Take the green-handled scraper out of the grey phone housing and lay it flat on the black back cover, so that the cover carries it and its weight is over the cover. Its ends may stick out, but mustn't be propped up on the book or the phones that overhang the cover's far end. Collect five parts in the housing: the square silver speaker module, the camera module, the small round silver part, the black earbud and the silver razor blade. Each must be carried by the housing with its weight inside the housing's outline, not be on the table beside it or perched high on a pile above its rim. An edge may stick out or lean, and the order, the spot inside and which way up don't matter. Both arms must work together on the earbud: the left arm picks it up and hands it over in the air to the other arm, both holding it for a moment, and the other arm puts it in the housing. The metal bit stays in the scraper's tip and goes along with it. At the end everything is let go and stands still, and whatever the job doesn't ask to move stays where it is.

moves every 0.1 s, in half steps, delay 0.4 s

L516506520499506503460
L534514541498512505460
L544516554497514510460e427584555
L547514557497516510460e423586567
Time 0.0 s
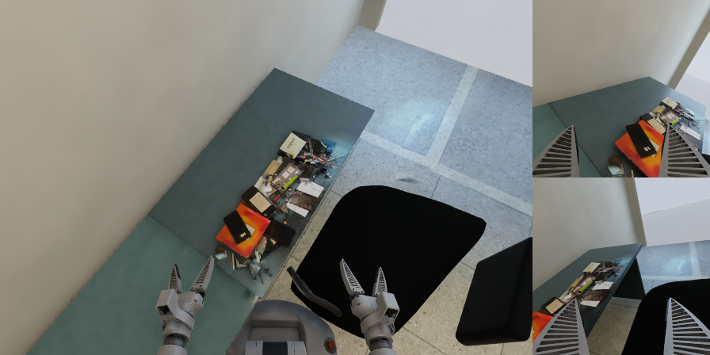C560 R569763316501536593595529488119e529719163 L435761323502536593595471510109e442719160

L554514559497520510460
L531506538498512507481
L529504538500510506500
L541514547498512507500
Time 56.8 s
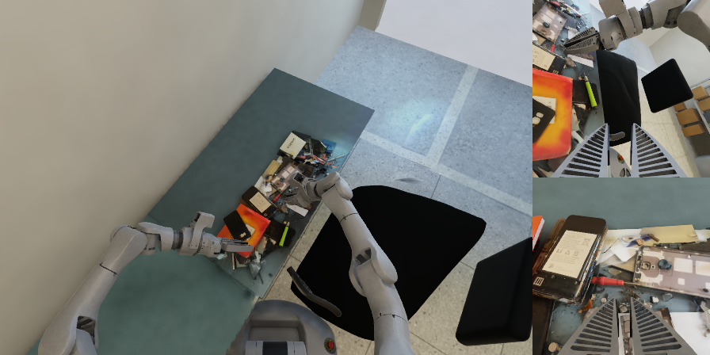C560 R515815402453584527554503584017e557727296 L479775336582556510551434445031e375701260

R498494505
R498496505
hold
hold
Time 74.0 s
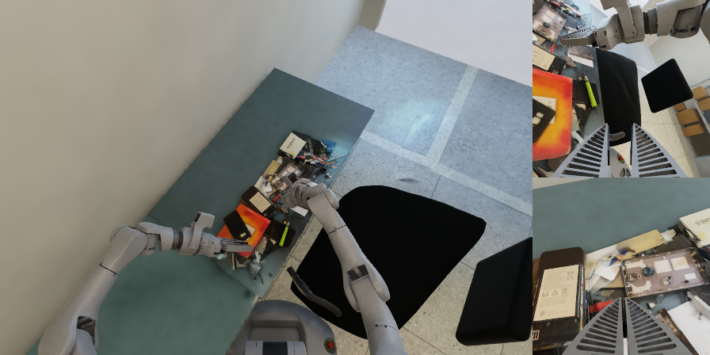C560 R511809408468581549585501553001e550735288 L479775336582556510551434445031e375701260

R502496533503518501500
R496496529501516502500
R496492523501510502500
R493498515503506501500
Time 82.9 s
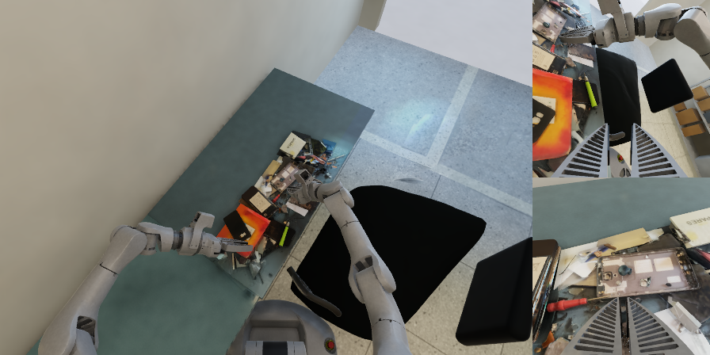C560 R519816414456577547576503565007e556731292 L479775336582556510551434445031e375701260

R500496500
R500494500
R504496499
R504498499
R503500497
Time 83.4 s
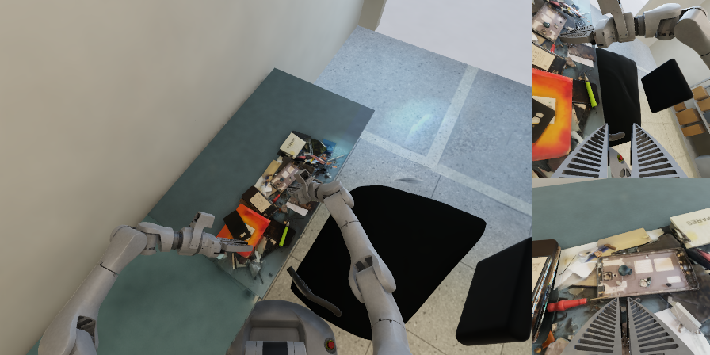C560 R518816415456576548575502566008e556731292 L479775336582556510551434445031e375701260

R503502497
R503504497
R505504496
R503504497
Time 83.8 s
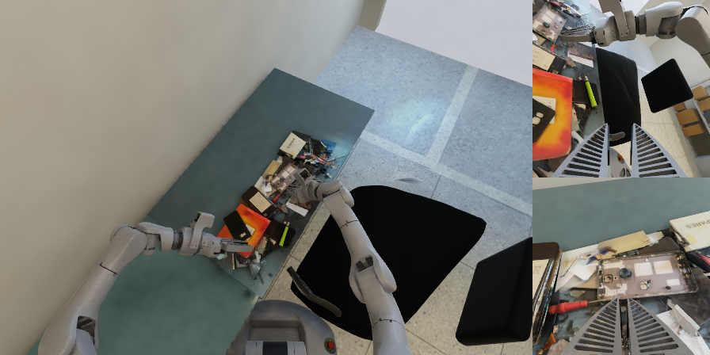C560 R518814415456576548575502566008e556731292 L479775336582556510551434445031e375701260

hold
hold
hold
R499478503500504500500
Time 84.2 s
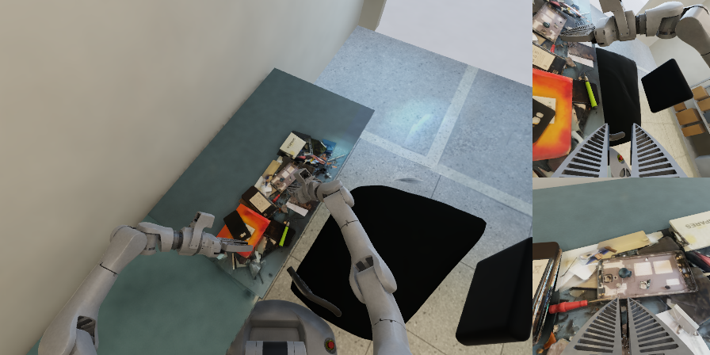C560 R519815414457577548576502565008e557731292 L479775336582556510551434445031e375701260

R498456505500506500500
R496466517497520499500
R495486526497534499500
R477494524496536500500
R473500519496532500500
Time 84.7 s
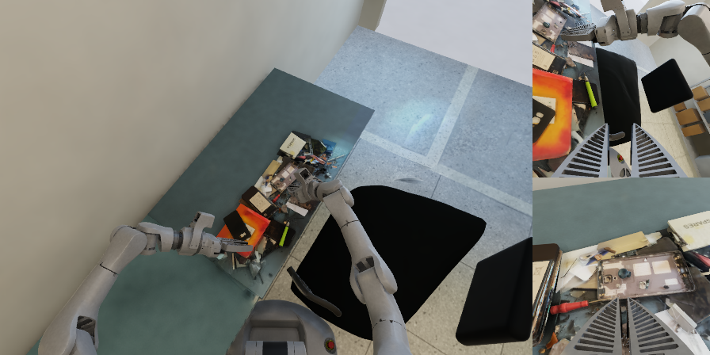C560 R519810416459577549579502562008e554731292 L479775336582556510551434445031e375701260

R474498512496520501500
R477496513498516501500
R487498518497518499500
R482498515498516501500
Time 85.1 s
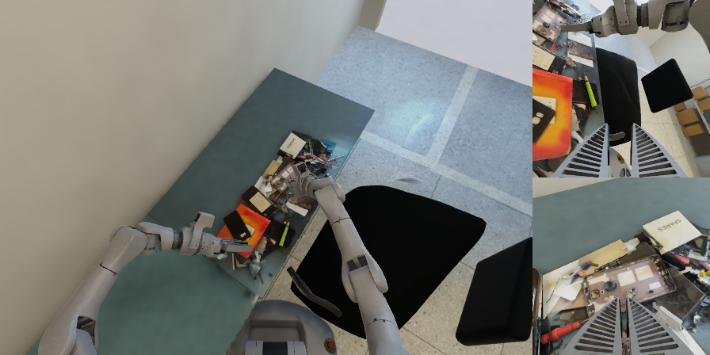C560 R519810420473579556591502541008e547728294 L479775336582556510551434445031e375701260

R484492514500510500500
R489496511
R491498510503502501500
R495500508
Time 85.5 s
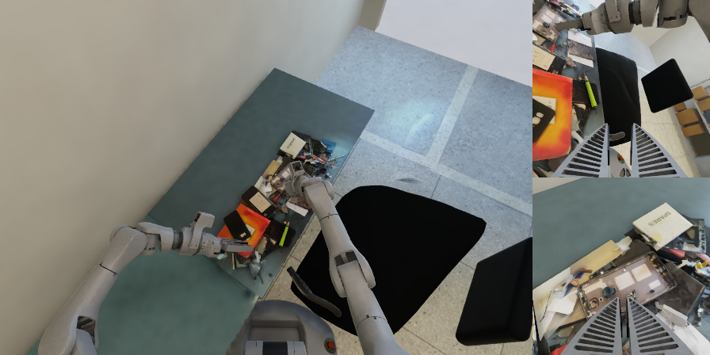C560 R517811422480580556595503530008e540723296 L479775336582556510551434445031e375701260

R494504507
R495506504500502500500
R494496507
R495490508
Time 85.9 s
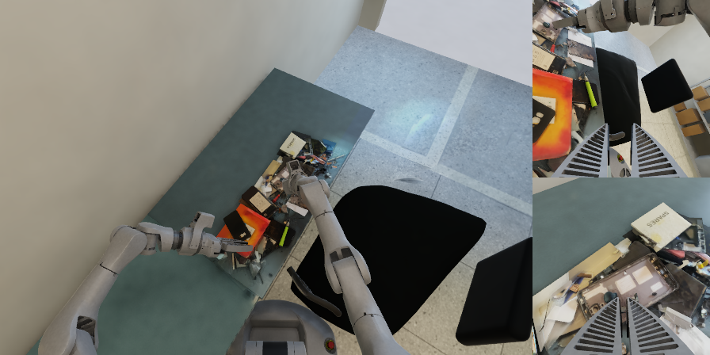C560 R516812423481580557596502528008e537719297 L479775336582556510551434445031e375701260

R496490508
R496492506e501506497
R497494503e501506497
R507494506
